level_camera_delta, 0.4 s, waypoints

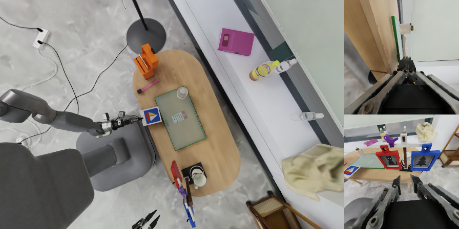R -78 629 -459, 69 57 44, 54 0 -84, 29. L -198 793 26, 97 5 24, 7 -99 -9, 3. Camera 841, 0 100 6, 100 0 0

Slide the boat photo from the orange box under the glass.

R500501501500500500501 L483512508493490498497
